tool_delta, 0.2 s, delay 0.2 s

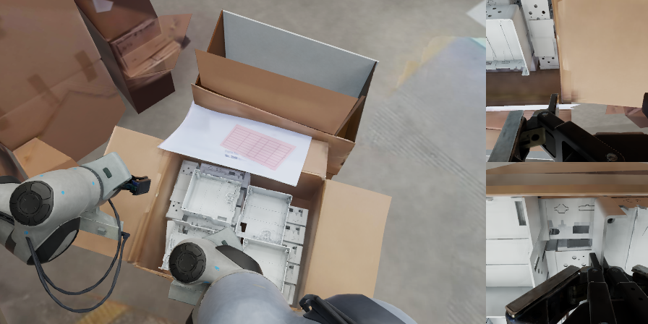R -75 967 164, 6 98 19, -97 2 24, 3. L -285 815 340, 12 86 49, -97 -1 25, 88. Camera 1148, 0 91 42, 100 0 0

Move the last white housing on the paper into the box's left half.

R494510507499500502522 L500500500500500500501
